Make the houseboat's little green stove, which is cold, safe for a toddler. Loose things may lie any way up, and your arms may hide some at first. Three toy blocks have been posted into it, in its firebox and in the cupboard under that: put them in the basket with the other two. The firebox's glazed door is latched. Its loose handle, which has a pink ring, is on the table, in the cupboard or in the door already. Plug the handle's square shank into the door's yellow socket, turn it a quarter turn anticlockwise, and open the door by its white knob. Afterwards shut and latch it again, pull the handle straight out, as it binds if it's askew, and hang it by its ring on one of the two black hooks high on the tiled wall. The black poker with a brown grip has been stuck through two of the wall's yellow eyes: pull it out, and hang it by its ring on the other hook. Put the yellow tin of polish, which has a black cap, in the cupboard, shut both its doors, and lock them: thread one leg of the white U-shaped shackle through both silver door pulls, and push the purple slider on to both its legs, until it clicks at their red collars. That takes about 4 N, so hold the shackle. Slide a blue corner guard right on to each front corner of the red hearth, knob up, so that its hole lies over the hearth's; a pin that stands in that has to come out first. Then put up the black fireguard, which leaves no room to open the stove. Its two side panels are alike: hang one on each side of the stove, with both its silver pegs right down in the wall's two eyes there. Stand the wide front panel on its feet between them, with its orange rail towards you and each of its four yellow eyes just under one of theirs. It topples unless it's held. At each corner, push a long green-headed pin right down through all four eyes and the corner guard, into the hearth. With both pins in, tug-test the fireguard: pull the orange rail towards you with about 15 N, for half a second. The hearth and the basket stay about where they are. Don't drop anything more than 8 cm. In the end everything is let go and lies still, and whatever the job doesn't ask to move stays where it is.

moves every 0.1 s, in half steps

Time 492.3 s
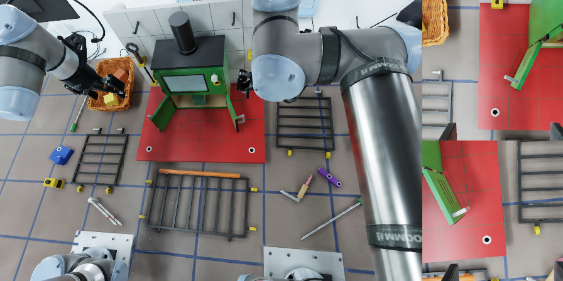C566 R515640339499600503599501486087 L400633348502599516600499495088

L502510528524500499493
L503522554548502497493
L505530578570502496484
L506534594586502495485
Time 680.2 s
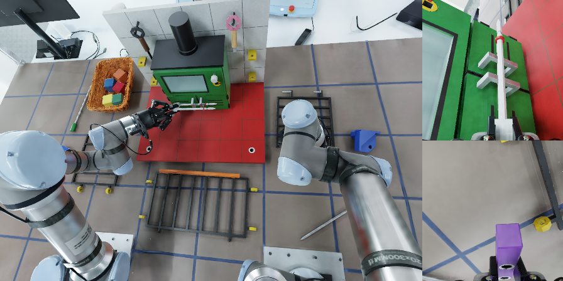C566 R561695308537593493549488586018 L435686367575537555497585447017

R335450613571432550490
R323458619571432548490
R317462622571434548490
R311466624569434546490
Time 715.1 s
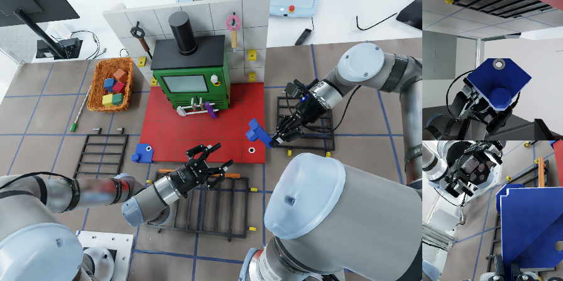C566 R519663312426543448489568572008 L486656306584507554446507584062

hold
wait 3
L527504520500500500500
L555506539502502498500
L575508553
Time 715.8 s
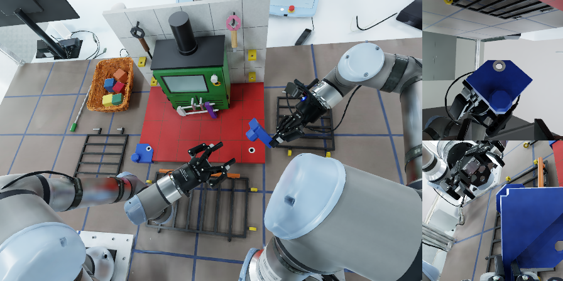C566 R519663313426543449489568572008 L489657308584508554446507584062

L588508561504502498500
L586508559
L581508553
L573506548
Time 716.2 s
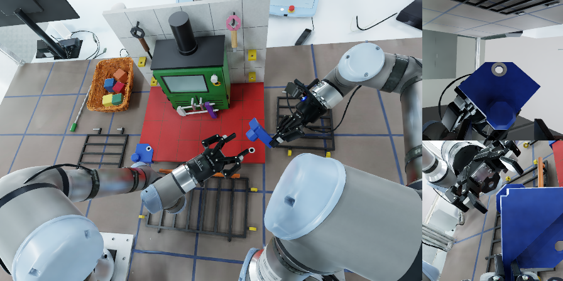C566 R519663313426543449489568572008 L499658315584506553446506584062

L565504542
L550502531
L535502522
L521502513
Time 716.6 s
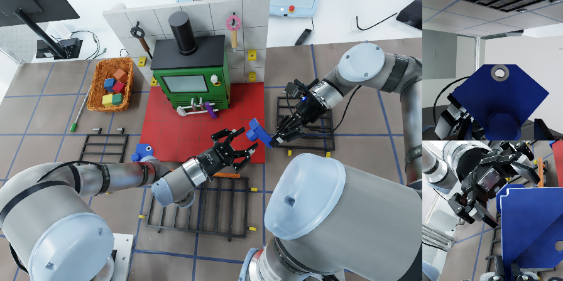C566 R519663313426543449489568572008 L505658319584506553446506584062

L512500507
L506500504500502500460
L504500502500502500460
L502500502500502500460
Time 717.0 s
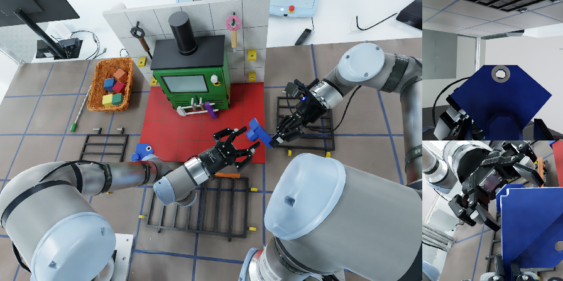C566 R519663313426543449489568572008 L507658320585506553447506584054

hold
L500500502502500500460
L500500500502500500466
L500500500502500500466
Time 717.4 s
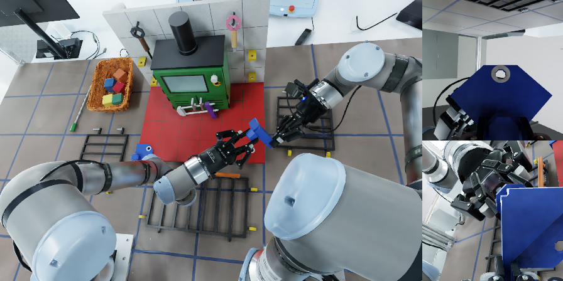C566 R519663313426543448489568572008 L507658320585506553447506585035

L500500500500500500466
R500500500498500500527
R500500500498500500527
R500500500498500500527
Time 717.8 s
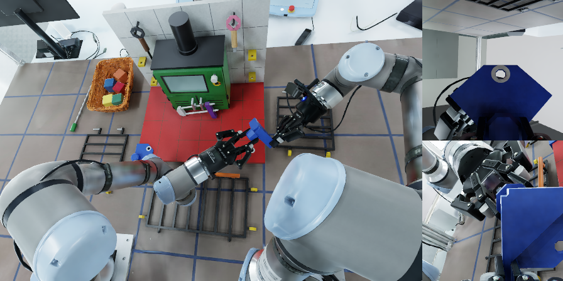C566 R519663313426543448489568572013 L507658320585506553447506585035

R500500500498500500527
R531484522500500500517
R559466542
R588450561
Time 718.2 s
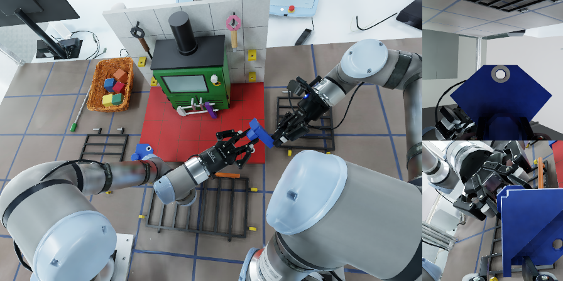C566 R522661315426542448489569572035 L507658320585506553447506585035

R607440573
R586452559
R561466540
R535482522
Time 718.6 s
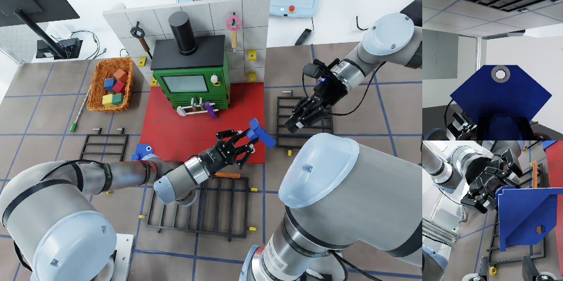C566 R532655322426542448489569572035 L507658320585506553447506585035

R519490511
R508496503
hold
R496504498
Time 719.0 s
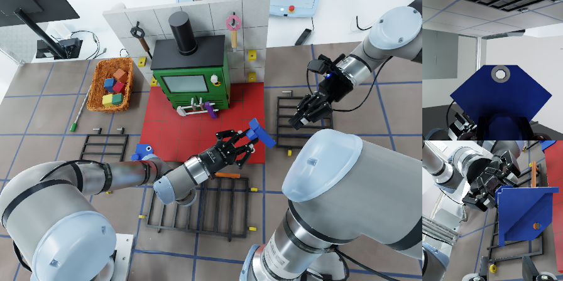C566 R534654323426542448489569572035 L507658320585506553447506585035

R494504496
R494504496
R494504496
R494502498
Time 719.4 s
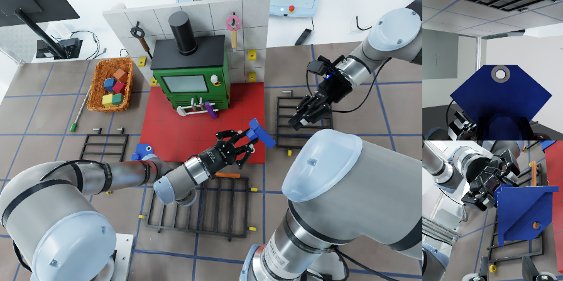C566 R534655323426542448489569572035 L507658320585506553447506585035

R496500498
hold
hold
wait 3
R526484500511496487500 L508504494506510526490
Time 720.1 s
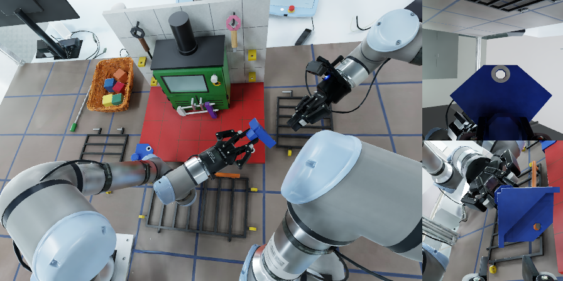C566 R533655323426543448489568572035 L507658320585506553447506585035

R550468497524492474500 L515510487509520550490
R582450495539486457500 L523518481513530573490
R606436493551484445500 L525526476515538587490
R622426492560480436500 L526534472516542595490
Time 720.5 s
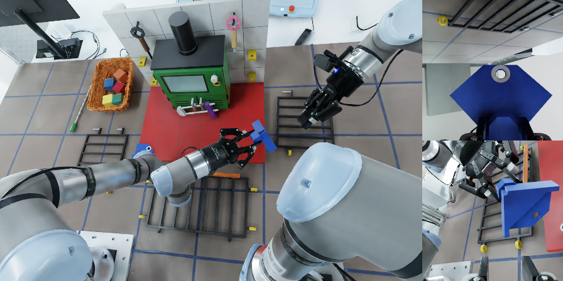C566 R542650322436560452495559581035 L510660318585527544457489590035

R630420494564480432500 L526538470516544599490
R634416494566480430500 L526544468516544601490
R636416492566478430500 L526548468516544601490
R638414491566478428500 L524554468516546601490
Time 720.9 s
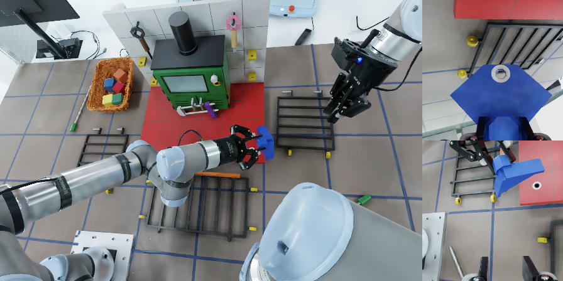C566 R557640321461586468501535594035 L513666315574559533483469594035

R638412491566478428500 L524560468516546603490
R630416492562480432500 L522566469516546603490
R622420494558482436500 L522570471516546603490
R588442495543486453500 L522580471516546603490
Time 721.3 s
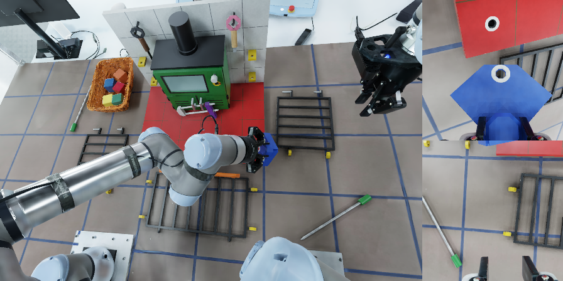C566 R573630321490599491499509600035 L517674312549583526515462591035

R560460496528492470500 L520584473516546603490
R534478498515496483500 L522592473516546603490
R518490499507498492500 L522596475516546603490
R508496500 L522602475516544603490
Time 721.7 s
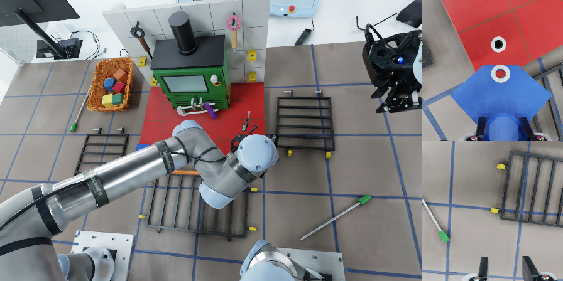C566 R578626320499600500496500600035 L519685309514595526547470583035

R504500498 L522608475518544603490
L523610477518544601490
L523610477516542597490
L517582483513532573490
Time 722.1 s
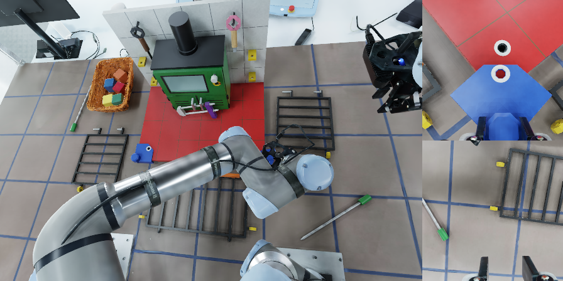C566 R579626320500600501496500600035 L522698306480592534570489571035

L511556489507522550490
L508532494504512528490
L504518498503506514490
L502510498502504506490
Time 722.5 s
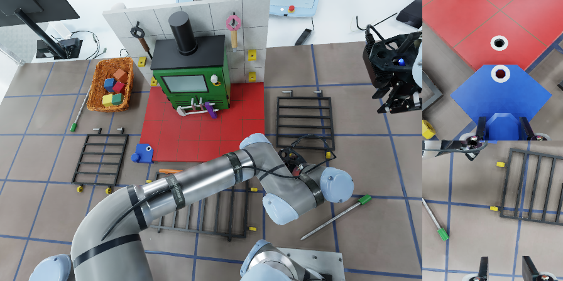C566 R579626320500600500496500600035 L523703305468587538575499566035

L500506500
hold
hold
hold
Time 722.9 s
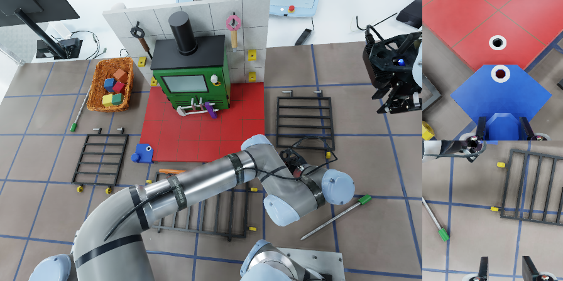C566 R579626320500600500496500600035 L524703305468586539576499565035

hold
hold
L498502500
L498504502500498496490
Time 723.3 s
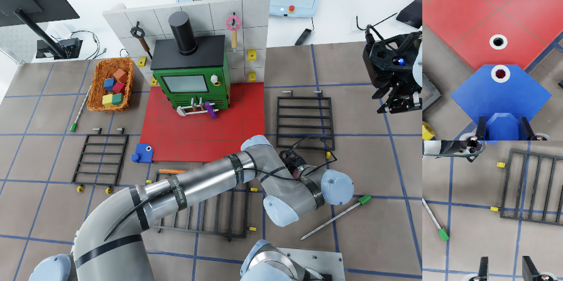C566 R579626320500600500496500600035 L523704305468586539576499565035

L498506502
L498506502
L498504504
L496504506
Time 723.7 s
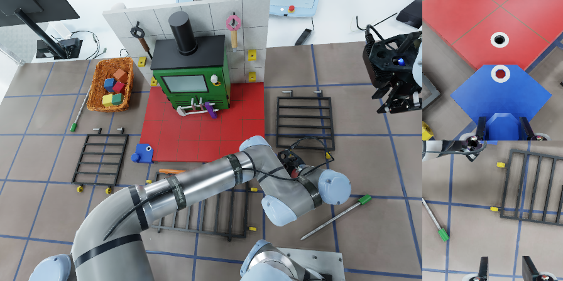C566 R579626320500600500496500600035 L523705305469587538576498565035

L491502513
L485500519
L485500519
L483498521
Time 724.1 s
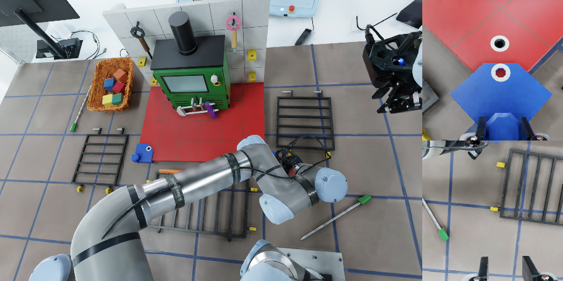C566 R579626320500600500496500600035 L522706307469587538576498566035

L483498521
L483496521
L483496521
L483496519
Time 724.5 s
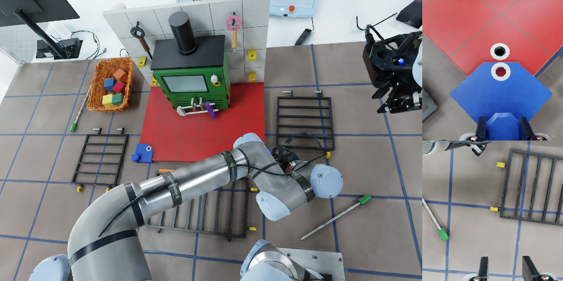C566 R579626320500600500496500600035 L520706309469587538576498566035

L485496519
L485498517
L487498517
L489498515
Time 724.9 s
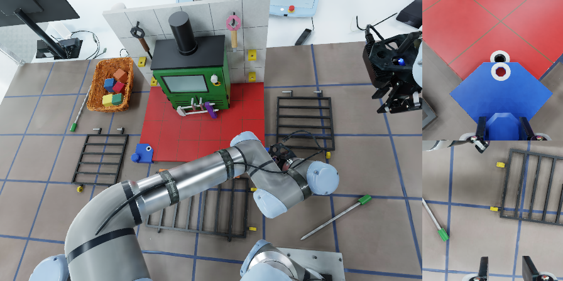C566 R579626320500600500496500600035 L518706311469587538576498566035

L489498513
L491498513
L491498511
L491498511
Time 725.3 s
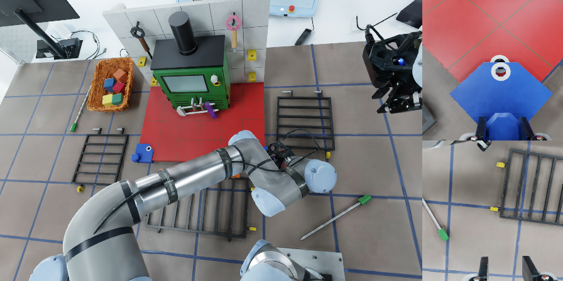C566 R579626320500600500496500600035 L517706312469587538576498565035

L491498511
L491498511
L493498508
L493496508
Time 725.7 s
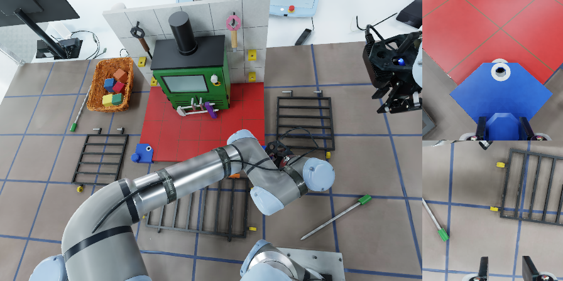C566 R579626320500600500496500600035 L516706313469587538576498565035

L493496508
L493496508
L493496508
L493496508
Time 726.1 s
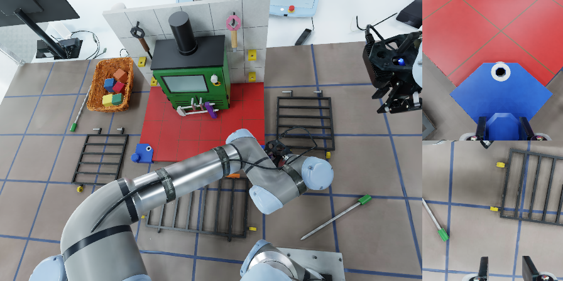C566 R579626320500600500496500600035 L516706313469587538576498566035

L493496508
L493496508
L495496508
L496496506
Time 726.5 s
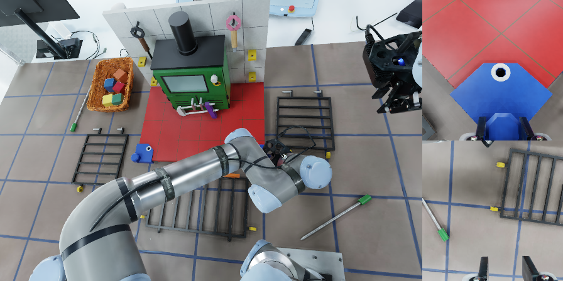C566 R579626320500600500496500600035 L515706314469587538576498565035

L498498504
L498498504
L498498504
L500500500
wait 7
L500500500500500500528
L500500500500500500528
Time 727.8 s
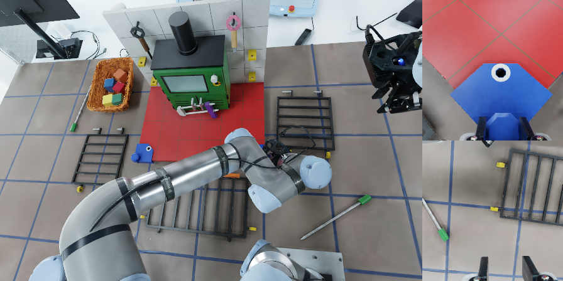C566 R579626320500600500496500600035 L515705314469587538575498566035

L500500500500500500528
L500498500500500500528
L509476489500500500519
L517452479
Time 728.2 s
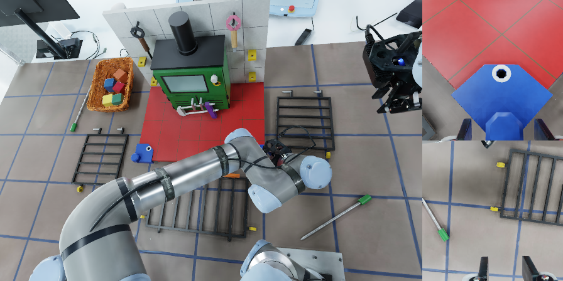C566 R579626320500600500496500600035 L515705314469587538575498566062

L532416464
L541384451
L536400460
L526424470
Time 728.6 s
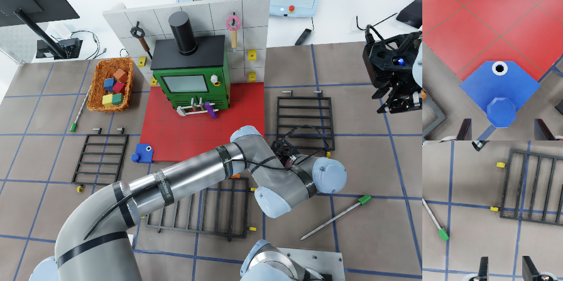C566 R579626320500600500496500600035 L519695309468587538575498566062

L515454481
L509474489
L506484496
L504490498
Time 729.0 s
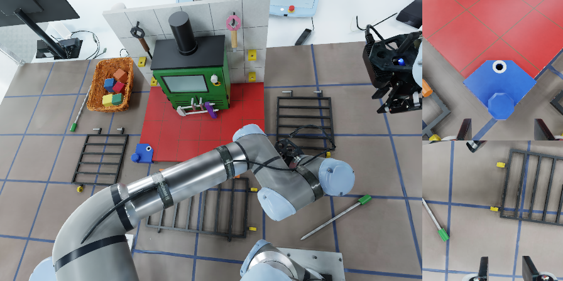C566 R579626320500600500496500600035 L520691308468587538575498566062

L502492500
L502496500
hold
hold
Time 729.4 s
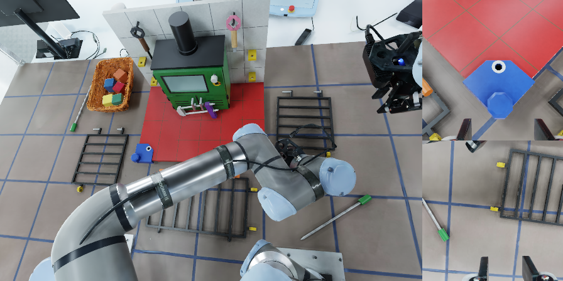C566 R579626320500600500496500600035 L520690308469587538575498566062

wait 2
L464500508502482494500
L431498518503462488500
L386496529507438480500
L352496537508418475500
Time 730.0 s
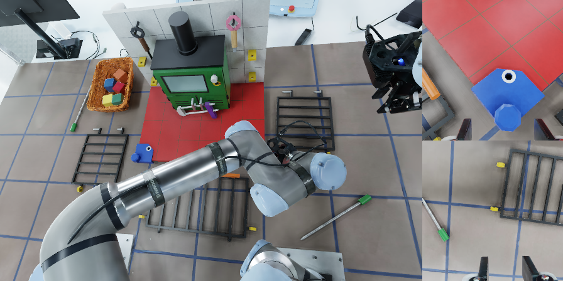C566 R579626320500600500496500600035 L514690309468588535566494575062

L330494541510406471500
L318494543512398471500
L312494544512396471506
L310494546514394471506
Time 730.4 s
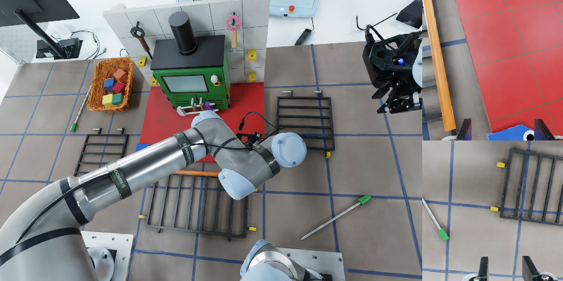C566 R579626320500600500496500600035 L493689315466591526529484594062

L309494546514392473507
L309494546514392473507
L308494544514390475500
L310494544515390477500
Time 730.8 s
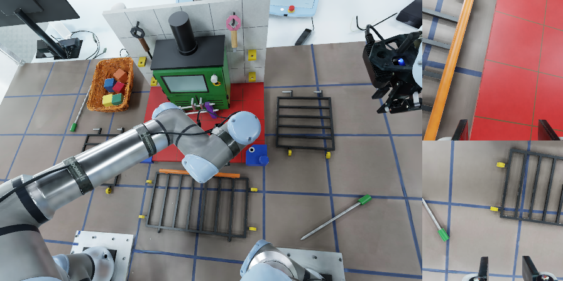C566 R579626320500600500496500600035 L470688321467593517483477596069

L310494544515390479500
L310494544515390479500
L310492544517390481500
L310492544517390481500
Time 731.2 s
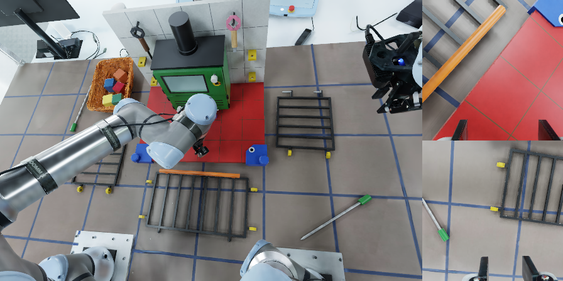C566 R579626320500600500496500600035 L447686326470595508440475576069

L310492544517390483506
L312494544515390483506
L312494544515390485507
L312494544515390485507
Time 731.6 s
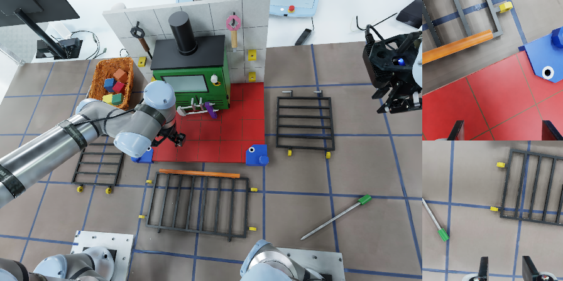C566 R579626320500600500496500600035 L425685332475597502411476539075

L312494544513390485500
L312494544513388487500
L312494544513388487500
L312494546513388487500
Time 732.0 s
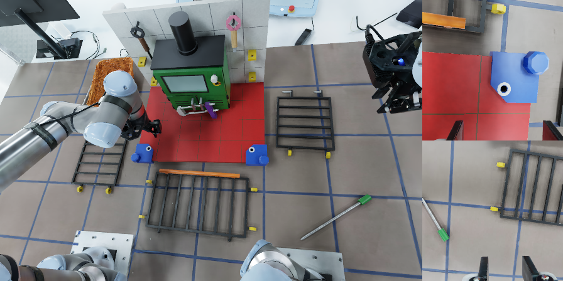C566 R579626320500600500496500600035 L402684338481598498402481493076

L312494546513388489500
L312492546513388489500
L312492544511388489500
L312492544511388489500
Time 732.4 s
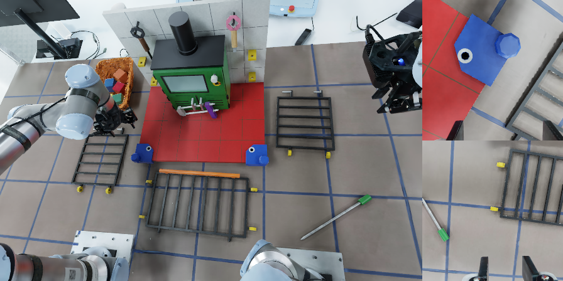C566 R579626320500600500496500600035 L380683344487599496415487449076

L312494544509388489500
L312494546509388491500
L313492548509388491500
L313494548507388492500
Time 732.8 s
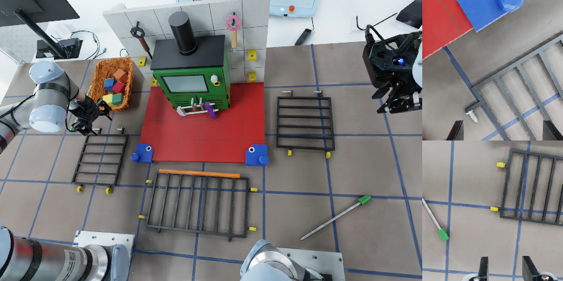C566 R579626320500600500496500600035 L357682350493600496447493415076

L322494543507396492500
L334494540507402492500
L377498528504428494500
L419500517502452496500
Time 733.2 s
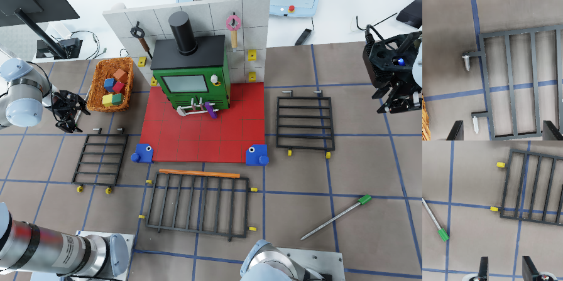C566 R579626320500600500496500600035 L338681355498600497484497401076

L454502509500474496500
L478502503500488498500
L490504503
L496504500
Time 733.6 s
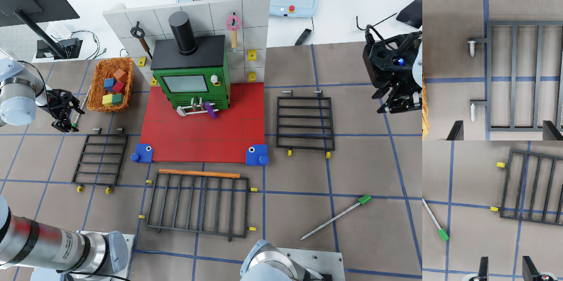C566 R579626320500600500496500600035 L334681356499600498493498400076

hold
hold
hold
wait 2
L520500469500502504500
